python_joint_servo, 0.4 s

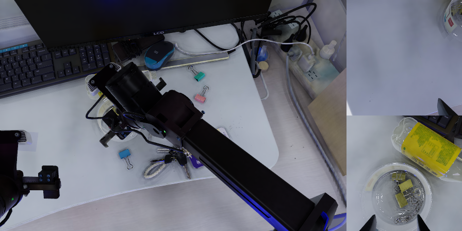R joints 36 130 131 -53 1 0, 468 37 115, 48 35 -80, 59 -81 0, 39. L joints -12 83 76 -48 0 0, 370 233 134, 55 -12 -83, -20 -98 1, 87. Camera 167 -16 764, 38 -7 -92, -20 -98 -1
right.servo_j([0.635, 2.267, 2.280, -0.920, 0.019, -0.003])
right.gripper.move(0.039)
left.servo_j([-0.217, 1.447, 1.328, -0.840, 0.000, 0.004])
left.gripper.move(0.087)

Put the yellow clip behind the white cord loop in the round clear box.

right.servo_j([0.637, 2.200, 2.239, -0.948, 0.011, 0.005])
right.gripper.move(0.062)
left.gripper.move(0.088)
